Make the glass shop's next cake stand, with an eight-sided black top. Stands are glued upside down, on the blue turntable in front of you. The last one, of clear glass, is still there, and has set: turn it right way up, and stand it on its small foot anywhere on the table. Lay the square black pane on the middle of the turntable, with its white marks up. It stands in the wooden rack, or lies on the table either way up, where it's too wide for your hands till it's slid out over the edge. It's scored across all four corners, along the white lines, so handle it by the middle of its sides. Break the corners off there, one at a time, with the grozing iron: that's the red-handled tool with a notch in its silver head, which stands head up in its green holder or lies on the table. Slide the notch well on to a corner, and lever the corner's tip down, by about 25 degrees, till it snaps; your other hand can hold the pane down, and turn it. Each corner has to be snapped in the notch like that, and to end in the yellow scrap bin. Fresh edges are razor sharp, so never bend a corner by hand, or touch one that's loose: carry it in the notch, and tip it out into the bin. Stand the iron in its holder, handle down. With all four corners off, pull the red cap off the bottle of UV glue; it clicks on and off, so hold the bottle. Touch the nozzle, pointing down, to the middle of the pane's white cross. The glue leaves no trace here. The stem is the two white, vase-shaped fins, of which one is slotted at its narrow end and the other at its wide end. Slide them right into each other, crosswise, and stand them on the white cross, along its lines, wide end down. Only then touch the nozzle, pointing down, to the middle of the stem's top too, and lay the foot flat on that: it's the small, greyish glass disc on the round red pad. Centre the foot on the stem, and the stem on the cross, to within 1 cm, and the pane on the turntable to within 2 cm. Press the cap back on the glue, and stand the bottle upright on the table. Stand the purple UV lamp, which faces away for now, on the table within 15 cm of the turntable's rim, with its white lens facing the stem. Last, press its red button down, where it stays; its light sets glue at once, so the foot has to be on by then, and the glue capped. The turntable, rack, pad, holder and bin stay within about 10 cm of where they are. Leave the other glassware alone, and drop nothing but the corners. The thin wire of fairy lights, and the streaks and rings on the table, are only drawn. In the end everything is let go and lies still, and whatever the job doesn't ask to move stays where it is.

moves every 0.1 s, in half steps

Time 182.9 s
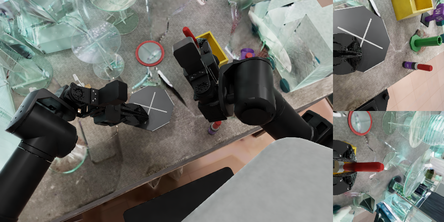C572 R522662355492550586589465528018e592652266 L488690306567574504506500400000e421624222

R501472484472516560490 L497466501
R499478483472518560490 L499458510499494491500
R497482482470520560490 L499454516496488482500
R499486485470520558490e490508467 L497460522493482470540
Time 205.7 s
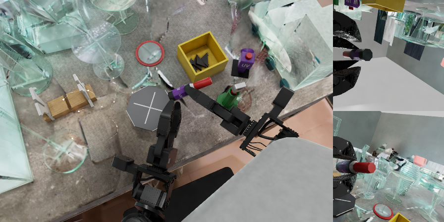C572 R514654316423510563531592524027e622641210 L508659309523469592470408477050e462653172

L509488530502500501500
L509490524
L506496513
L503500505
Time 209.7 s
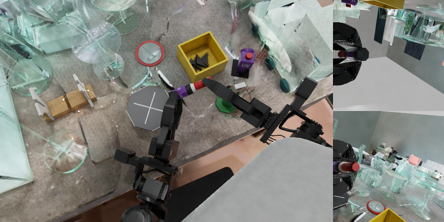C572 R525650319423511563532592524019e630635212 L509657314523469592470408476027e463654176

hold
hold
hold
hold
R506496502 L496502501
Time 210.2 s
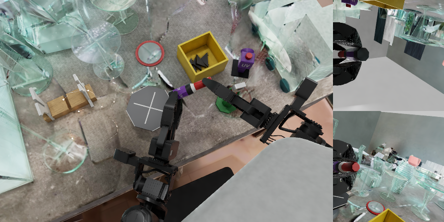C572 R525650319423510563532592524019e630635211 L509657314523469592470408476027e463654176

R513494504 L490504499
R523490508 L484506497
R530486512 L478508497
R528486509 L480506498
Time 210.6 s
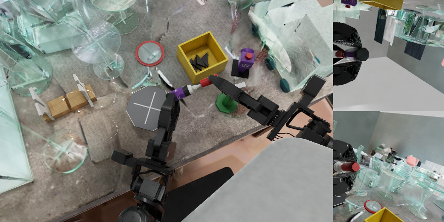C572 R530648321423510563532592524019e633633211 L507658313524469592470408476027e462654176

R527488507 L480506498
R523490506 L480506496
R518492504 L482506496
R509494503 L490504499
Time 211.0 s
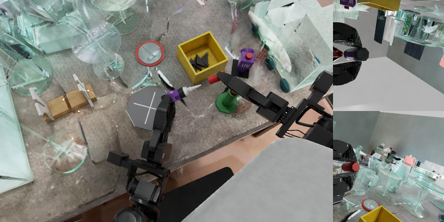C572 R534647322423510564532592524019e636630212 L504659312524469592470408476027e460653175

L494502500
L496500501
L496500501
L496500501
L496500501
hold
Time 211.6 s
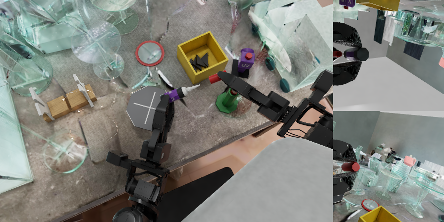C572 R534646322423510563532592524019e636630212 L504659312523469592470408476027e459653175

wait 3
R499510496502498494490 L497502501500502513490
R501522490506494487490 L496502501501506523490
R502534486511492480490 L488500504501508540490
R505544485513494475490 L485498508503510554490
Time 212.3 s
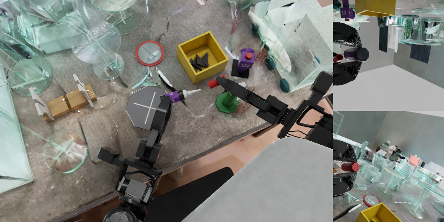C572 R535651320422515561541586531019e638628213 L503661312534475591490403478027e453651175

R505554478515490467490 L479498508503512560490
R504562474516488463490 L479498508502512564490
R505566472519486462490 L480498508503512566490e437470513
R506568470519486462490 L483496507504514564490e443468515
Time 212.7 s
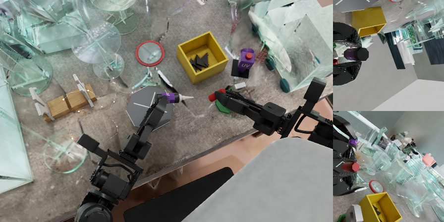C572 R536663315423528557558567547019e641625214 L500663313550495586533409476027e439645178

R506570470519488460490 L480496508504512564490
R505568472519488460490 L478494510504512564490
R504566470519486462490 L483494507504514564490
R504566470519486462490 L483494507504514564490
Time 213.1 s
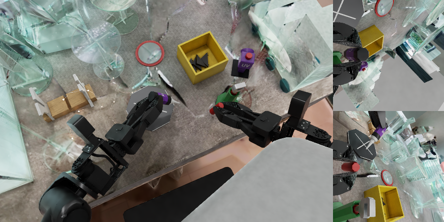C572 R537677310428541555569539561019e643623216 L496664314555521581569435470027e427637183

R504568470517488461490 L485496508504514564490
R504566470518486464490 L485496508504514564490
R500556475517488468490 L485494508503514562490
R501550477514490471490 L487492508503514560490e485486552
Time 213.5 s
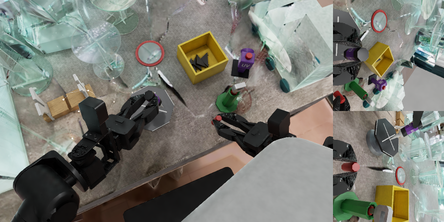C572 R538690305436552556570511570019e644623219 L491666314547545576588473462027e420631192

R497532482511492480490 L489490509505510548490e496496545
R499524489506494487490e496506501 L497486509505508535490
R501520492506496489490 L498492506503506528490
R502520494506498489490 L500492506503506522490
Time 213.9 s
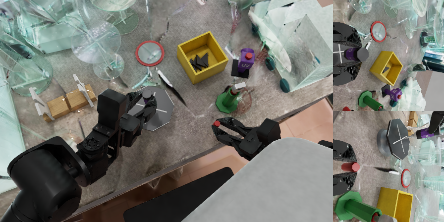C572 R538694303438555556568501574019e644624221 L489666315538555575590495457027e419630199

R500512494503498492490 L501494504503504511490
R499504497 L503494503
L504498501
L501498503
L501496503
L501496503
L501496503
L501496503
L501496503
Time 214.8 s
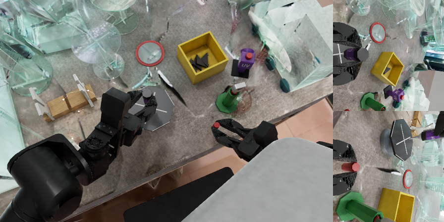C572 R538696302440557556567498574019e644624221 L489665316537556574590500456027e419629201

hold
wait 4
R500506500
R500512500
R500516500
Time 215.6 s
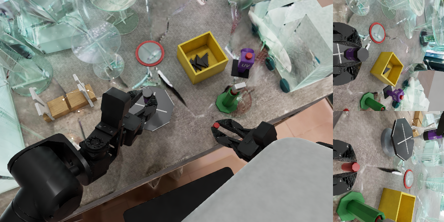C572 R539697302440557556567498574019e644625221 L490665316537556574590500456027e419629201

R498518499499500502490
R498518499499498504490
R498520499
R499518502
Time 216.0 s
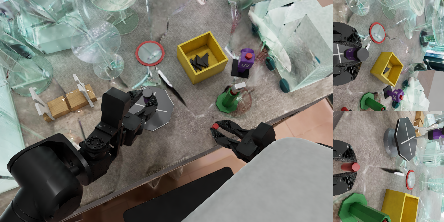C572 R538701302439556555566499575019e643626221 L490665316537556574590500456027e419629201

R498514499
R498508499
hold
R501502498498500499518
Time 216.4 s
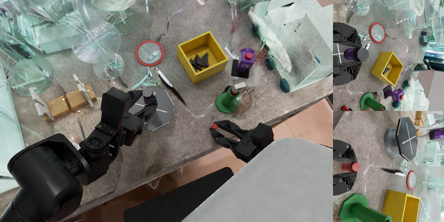C572 R538702302439556556566499575019e642627221 L490665316537556574590500456027e419629201

R501502498498500499518
R501502498498500499515
R500500500499500502507
hold
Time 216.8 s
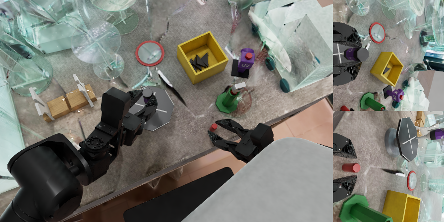C572 R538702302438556555566499575035e642627221 L490665316537556574590500456027e419629201

hold
hold
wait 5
L500506500
L500510500
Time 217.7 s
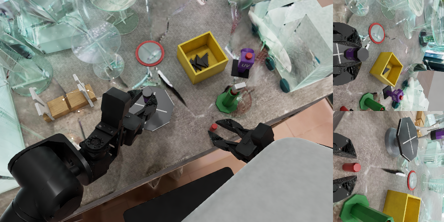C572 R538702302438556555566500575035e642627221 L490665316537555575590501456027e419629201

L501516498
L501518496
L501514496
L501514496
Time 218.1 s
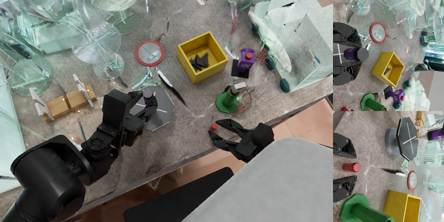C572 R538702302438556555566500575035e642627221 L490667316537555575590501456027e419630200

L501516498
L501518496
L501518496
L501516496
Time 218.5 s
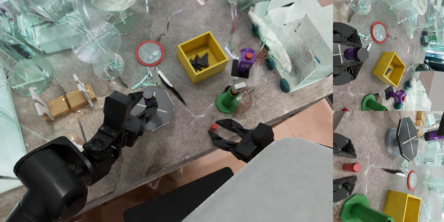C572 R538702302438556555566500575035e642627221 L490669316537555575590501456027e420630200

L501518496
L501512498
L501508498
L499508496
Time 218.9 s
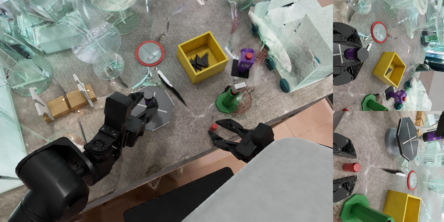C572 R538702302438556555566500575035e642627221 L490670316537555575590501456027e420631200

L499508496
L499508496
L499508496
L499508496
L499508496
L499508496
R503494497 L499502497
R506488494 L499498497
R509484492 L499482497
R511484493 L498466499
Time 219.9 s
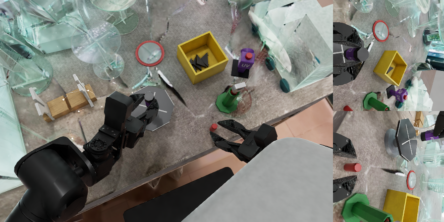C572 R540700301438556555566500575035e644624220 L491669315537557574589499455027e419629200

R512480489 L484458499503514518490
R515474486 L470460494505530535490
R515476486 L461478491506540546490
R514480488 L461498485505544550490
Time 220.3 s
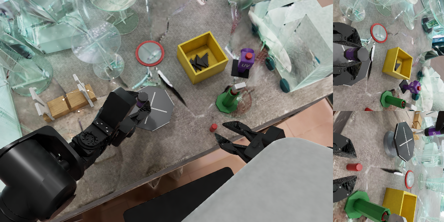C572 R542696298438556555566500575035e647619219 L485665312538565566574521436027e413620205

R509486490 L459514482504546552490
R506488494 L463520479502548551490
R506490494 L463528477503548549490
R506488496 L463534477503550547490
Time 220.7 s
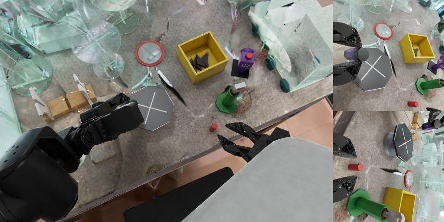C572 R544694297438556555566500575035e648616218 L477670309533577555534544417027e408609207

R503494497 L463544473501550547490
L459546476503548547490
L461544479501544547490e497488497
L463542479502540545490e499496497
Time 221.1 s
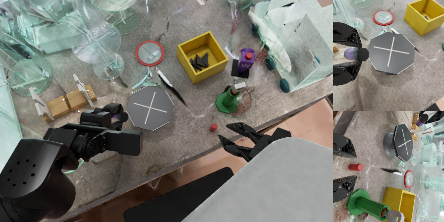C572 R544693296438556555567500575035e648616218 L469679304522586546487550414027e406604207

L475530486502530532490
L483522488501522521490
L484512497503518518490
L485512495503514518490
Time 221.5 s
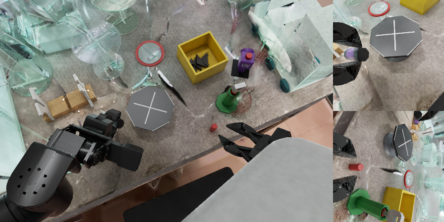C572 R544693297438556555566500575035e648616218 L465684301514589544465546419027e406603207

L479518493505522525490
L477526488502530532490
L465534484503536543490
L465538484505542550490
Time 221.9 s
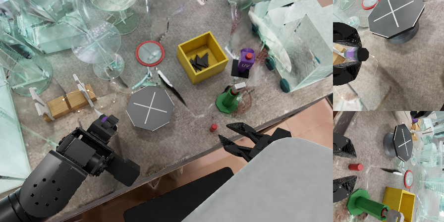C572 R544693297438556555566500575035e648616218 L458690299500589545435535432027e406603208

L467544479502542551490
L467542479502542551490
L472534482501534542490e506516502
L477528486501526534490e506518500
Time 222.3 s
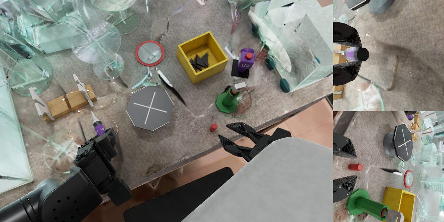C572 R544693297438556555566500575035e648616218 L451698295482585549412508454027e407604209

L487518494501518523490
L494514494499512515490
L498504499502506507490
hold
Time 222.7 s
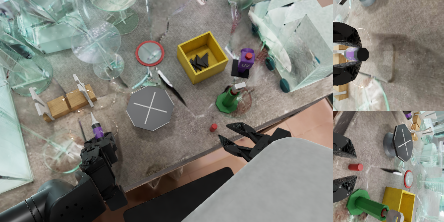C572 R544693297438556555566500575035e648616218 L450700294477583551408500460027e407606210

hold
L503498503
L503498503
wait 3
L501506503
L499512502
L500522500
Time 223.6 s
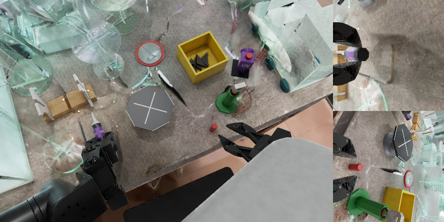C572 R544693297438556555566500575035e648616218 L450701294477583551408500460027e408606210

L501528498
L503526499
L503520499499502497490
L502510501
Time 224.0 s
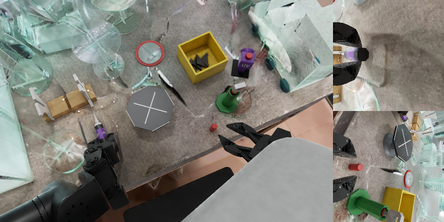C572 R544693297438556555566500575035e648616218 L450706294478583552408500461027e409608211

L498504499
L499502497500500500522
L501502498500500500522
L499502497500500500519
